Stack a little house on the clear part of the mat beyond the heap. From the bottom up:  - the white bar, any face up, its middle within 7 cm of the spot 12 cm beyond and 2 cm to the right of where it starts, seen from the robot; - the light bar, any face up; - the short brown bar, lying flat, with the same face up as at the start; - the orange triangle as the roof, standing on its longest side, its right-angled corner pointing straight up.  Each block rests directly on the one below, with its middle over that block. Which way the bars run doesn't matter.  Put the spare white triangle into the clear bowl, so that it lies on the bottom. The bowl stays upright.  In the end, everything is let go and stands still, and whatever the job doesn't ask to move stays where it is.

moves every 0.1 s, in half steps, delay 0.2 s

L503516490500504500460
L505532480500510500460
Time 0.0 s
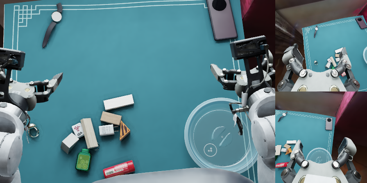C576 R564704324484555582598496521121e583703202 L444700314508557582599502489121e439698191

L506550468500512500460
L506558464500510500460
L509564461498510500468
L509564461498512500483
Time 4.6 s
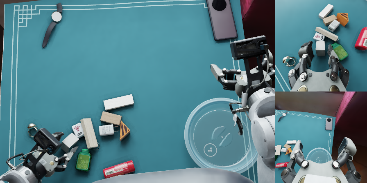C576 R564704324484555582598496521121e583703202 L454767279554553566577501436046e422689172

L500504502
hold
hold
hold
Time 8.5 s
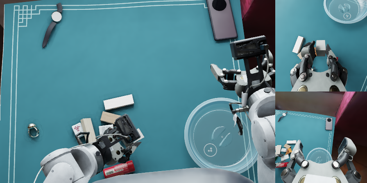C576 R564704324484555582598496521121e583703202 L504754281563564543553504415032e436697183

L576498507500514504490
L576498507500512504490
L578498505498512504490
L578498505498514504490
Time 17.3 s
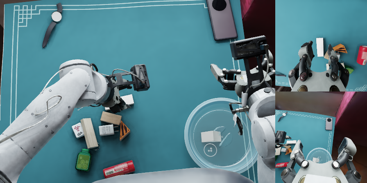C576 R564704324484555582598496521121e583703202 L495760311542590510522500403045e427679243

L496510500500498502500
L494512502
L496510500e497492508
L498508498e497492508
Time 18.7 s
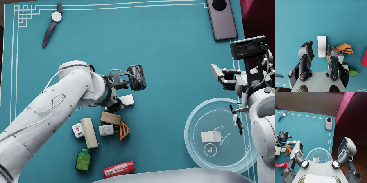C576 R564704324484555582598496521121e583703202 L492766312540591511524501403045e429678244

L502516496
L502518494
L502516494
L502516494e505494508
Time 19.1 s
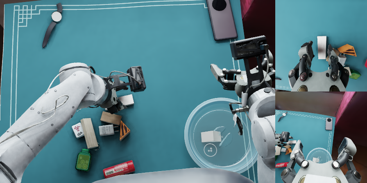C576 R564704324484555582598496521121e583703202 L492769312540591511524501403045e430678245

L502516494e505494508
L498510500
L500504500
hold
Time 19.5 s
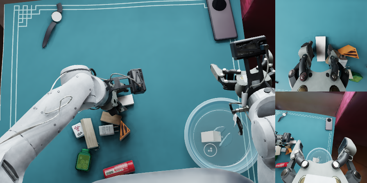C576 R564704324484555582598496521121e583703202 L492772311540591510524500403045e431678245

hold
hold
L502500500500500502460
L502500500500500502460
L502500500500500500468
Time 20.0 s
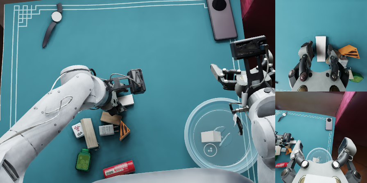C576 R564704324484555582598496521121e583703202 L492772311540591510524500403039e432678246

L500500500500500500470
L500500500500500500470
L500500500500500500470
L500492500
L500484500
L500470502
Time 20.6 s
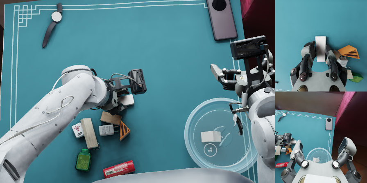C576 R564704324484555582598496521121e583703202 L493772311539591510524500403031e431678246

L500462502
L502474504
L502490504
hold
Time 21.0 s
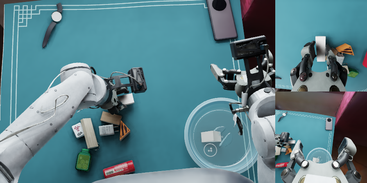C576 R564704324484555582598496521121e583703202 L492767310539592510524500403031e429677245

hold
L497494514500482500490
L494488528500468500490
L495492536498464498490
L495496542498462498490
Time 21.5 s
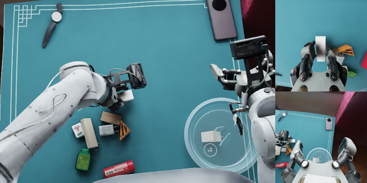C576 R564704324484555582598496521121e583703202 L492765313538592514532501405031e429677245

L495500542500462500490
L495502536500464500490
L498504530498464498490
L498504526498462498490
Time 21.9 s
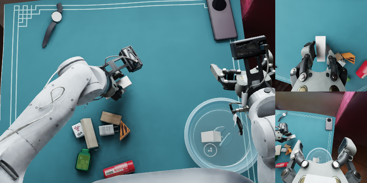C576 R564704324484555582598496521121e583703202 L491764321533591523554501416031e431678245

L498504522498462500490
L501506518498464500490
L501506514500464498490
L501508512500462498490
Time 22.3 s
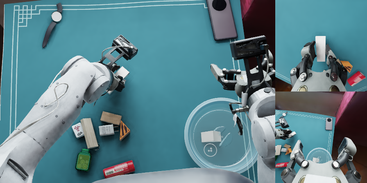C576 R564704324484555582598496521121e583703202 L489764328525591532577501437031e436680245

L502514506498464500490
L504518504498464500490
L502520500498466500490
L502518496498472500490
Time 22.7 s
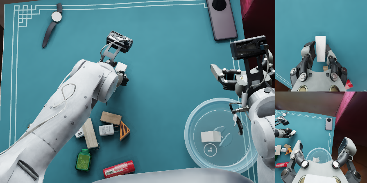C576 R564704324484555582598496521121e583703202 L489766332515591538592501460031e441681245

L502514496500480500490
L502514496500490498490e519508491
L502516496
L502518496
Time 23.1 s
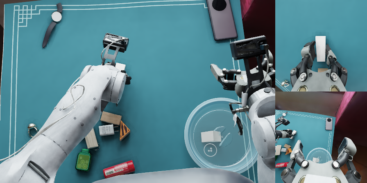C576 R564704324484555582598496521121e583703202 L489769332508591540597501477031e446682244

L502514498
L502506498
hold
hold
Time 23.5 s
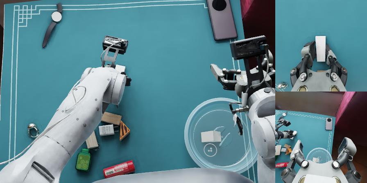C576 R564704324484555582598496521121e583703202 L489772331508592539598500478031e448683243

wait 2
L500500500500500500516
L500500500500500500516
L500500500500500500514
hold
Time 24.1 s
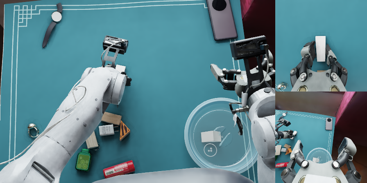C576 R564704324484555582598496521121e583703202 L489772331509592539598500478037e448683243

hold
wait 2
L498482498507502509500
L496464496513502517500
L493456479514496523500
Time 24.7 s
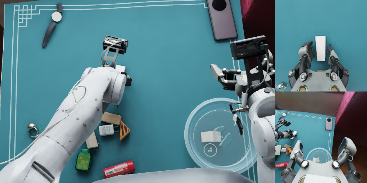C576 R564704324484555582598496521121e583703202 L489771332507591540598502478046e448683243

L488452467516490527500
L485462453514490527500
L482472445512490525500
L474486438512488523500
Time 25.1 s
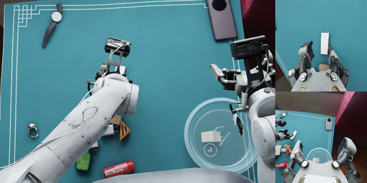C576 R564704324484555582598496521121e583703202 L486761328489586550597521485046e443686239

L474492436511488521500e493524461
L474502436507486519500e501526456
L476506436507484515500
L482506447505486512500
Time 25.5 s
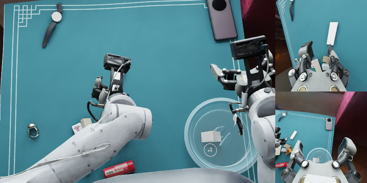C576 R564704324484555582598496521121e583703202 L480757317470578555592538497046e440689234

L483508453503486510500e514518467
L485506463501484508500e525522462
L489512459496482504500
L488508469494482502500
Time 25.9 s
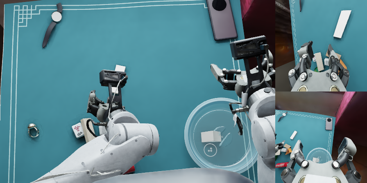C576 R564704324484555582598496521121e583703202 L476757308457572555588547509046e441692228

L488506475494482502500
L490506477492482499500e554520450
L490514471488482497500
L494514477492486495500
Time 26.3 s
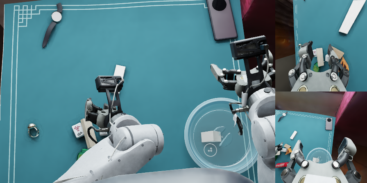C576 R564704324484555582598496521121e583703202 L473757303449572547585549518046e447695223

L495510484492490495500e534504474
L493508485490490497500e540504475
L493512479490488495500
L493512483490488495500
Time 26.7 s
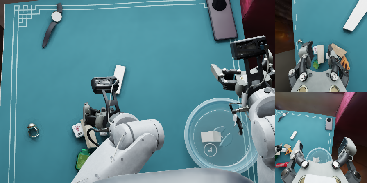C576 R564704324484555582598496521121e583703202 L472758300447575539585549522046e455697216

L493512487490488497500e539496491
L495512488488488497500e543494493
L497512488490492495500
L498506494
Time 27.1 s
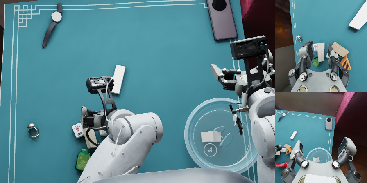C576 R564704324484555582598496521121e583703202 L470760297445579529584548526046e461696214

L500504496e510500495
L502504496e510500495
L502504496
hold
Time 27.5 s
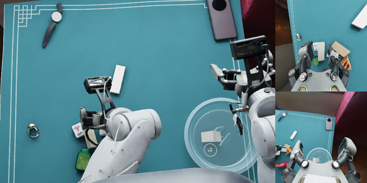C576 R564704324484555582598496521121e583703202 L470761297446580526584548527046e464696214

hold
L496510496
L490518493
L488520493e519500483
L486520493e523498482
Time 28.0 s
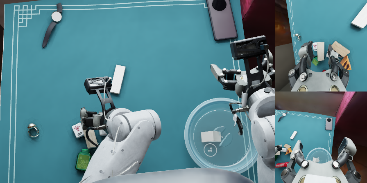C576 R564704324484555582598496521121e583703202 L470762296446580526584548526046e465696213

L493522489
L491520491
L496512496
L492510495
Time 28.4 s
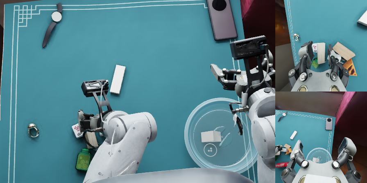C576 R564704324484555582598496521121e583703202 L467765296446580526584548526046e467696211

L492512497
L490512497
L490510495500500502500
L488510495
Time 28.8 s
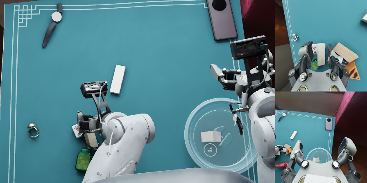C576 R564704324484555582598496521121e583703202 L466768295446580526584548526046e467696211

L488510495
L492506495
L496502498e509500493
Le508498495
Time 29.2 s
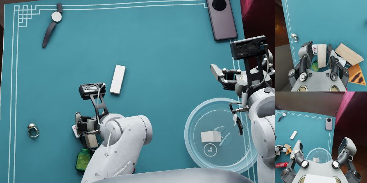C576 R564704324484555582598496521121e583703202 L465769295446580526584548526046e466696210

hold
hold
L500502500500500500460
L500502500500500500460
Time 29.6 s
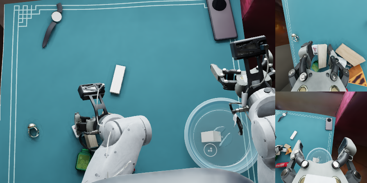C576 R564704324484555582598496521121e583703202 L464769294446580526583549526046e467696210

L500500500500500500468
L500500500500500500470
L500500500500500500470
L500500500500500500470
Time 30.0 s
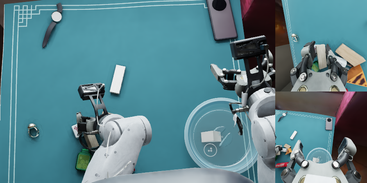C576 R564704324484555582598496521121e583703202 L464769294445580526583549526031e467696210

L502492500
L502484500
L504472502
Re500500500 L504480500e490502497
L504476502
L500482502
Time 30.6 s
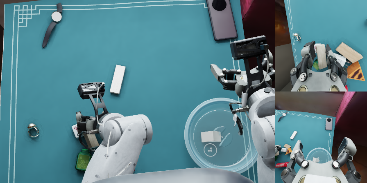C576 R564704324484555582598496521121e583703202 L465766294446580526583549526031e467696209

L502490506
hold
hold
hold
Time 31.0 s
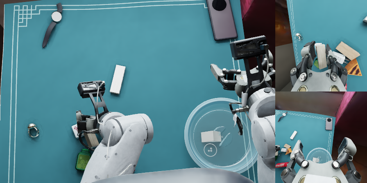C576 R564704324484555582598496521121e583703202 L465764294446580526583548526031e466697209

hold
L509492515501506492490
L516484529501512484490
L523482548503514482490
L528488558503512482490
L532492562503512482490
L532494560503512482490
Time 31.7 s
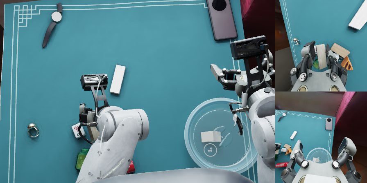C576 R564704324484555582598496521121e583703202 L469762301457585530590539519031e465696211

L532496560501512482490
L532496560501512482490
L534496563503514482490
L534498561501514482490e482484553
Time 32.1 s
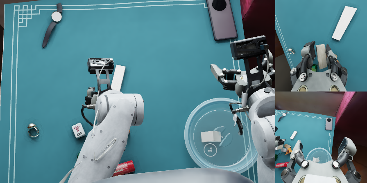C576 R564704324484555582598496521121e583703202 L476761313471589535596527510031e465694219

L530498558501512482490e480482555
L524496560503514484490
L525500550501514484490
L521500544501512482490
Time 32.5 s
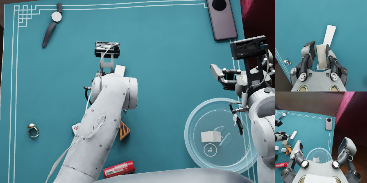C576 R564704324484555582598496521121e583703202 L483762325487592538599514500031e463691228

L520500535501512482490
L514500529501512482490e478488527
L510502525501512482490e472490524
L504502524503514484490
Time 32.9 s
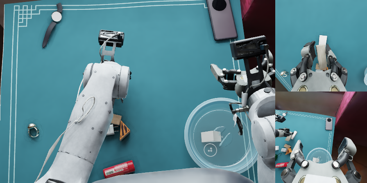C576 R564704324484555582598496521121e583703202 L489762332504592539600500490031e462688235

L507506521503514484490
L505510516501512482490
L501514510501510484490
L498514504501508488490
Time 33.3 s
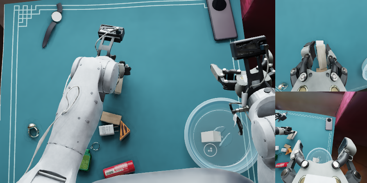C576 R564704324484555582598496521121e583703202 L491763337519590540597488480031e458686239

L498514500499506490490
L496512502
L496512504
L500512502
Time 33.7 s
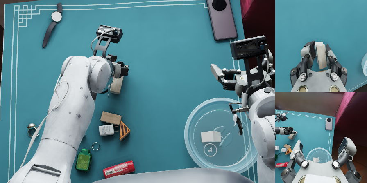C576 R564704324484555582598496521121e583703202 L491766337529588538594480474031e456684241

L502508500
L502504498
L502504496
L500504496
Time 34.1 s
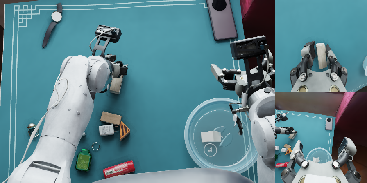C576 R564704324484555582598496521121e583703202 L491767338529587539594480474031e456683243

L500504496
L500504496
L500504496
L500504496
L500504496
L500502496
L500502496
L500502496
L500502498
L500502498
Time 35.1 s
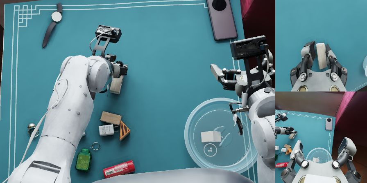C576 R564704324484555582598496521121e583703202 L491767338530587539594480474031e456683243

hold
L500502498500500500514
L500502498500500500512
L500502498500500500510
hold
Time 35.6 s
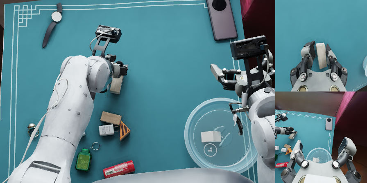C576 R564704324484555582598496521121e583703202 L491768338530587539594480474036e456683243

hold
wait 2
L498482496500502500500
L497466490500504500500
L492460475504518500500
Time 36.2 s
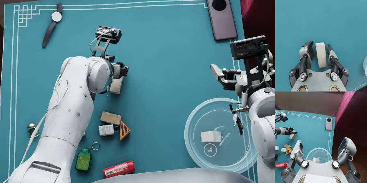C576 R564704324484555582598496521121e583703202 L491767337530588538594479474042e455684242

L491466461504532500500
L483478451504536500500
L482484449504536500500
L480492442502536502500
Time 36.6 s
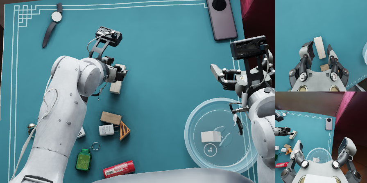C576 R564704324484555582598496521121e583703202 L489760332536587535589480458042e451688235

L482496443502536502500
L482498445504536500500
L482502447504536500500
L483504453502538500500
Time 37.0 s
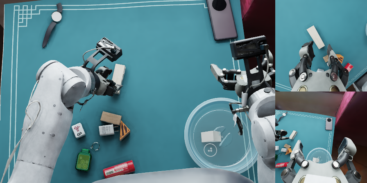C576 R564704324484555582598496521121e583703202 L486758320544586526574482435042e443692229

L485504459502538502500
L486502467504536502500
L490500473504536500500e451482517
L491500479502536500500e450474527
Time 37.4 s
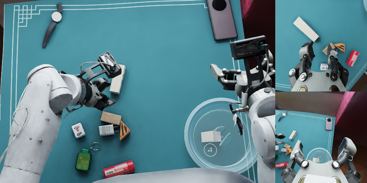C576 R564704324484555582598496521121e583703202 L483759311549586514554483417042e437692227

L483504479504538504500
L489502481504538502500
L491502483504536502500e427430563
L479506485504538506500
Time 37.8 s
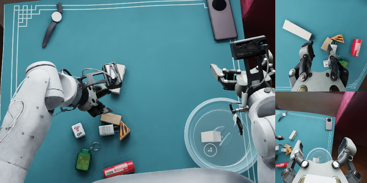C576 R564704324484555582598496521121e583703202 L482759306553585503529485406042e428687232

L477508484504540506500
L485504491502524504500e480436553
L480506495504520506500
L488506493504524504500
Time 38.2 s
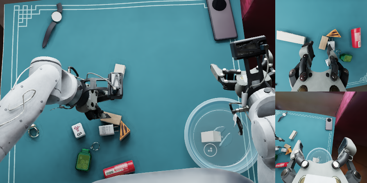C576 R564704324484555582598496521121e583703202 L482759302553585492505487401042e418673244

L489504491502524504500e509452543
L490506495502526504500
L488510497504526504500
L490510497504526504500
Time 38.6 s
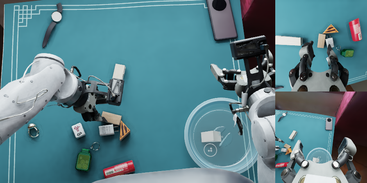C576 R564704324484555582598496521121e583703202 L481760300550585484489488401042e419665251

L492506501502514502500
L496502504
L496498504
L498498502
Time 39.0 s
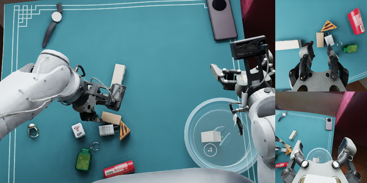C576 R564704324484555582598496521121e583703202 L479762299547586479476490403042e423660256

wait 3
L500508502
L500518502
L500524500
L500526500e523500510
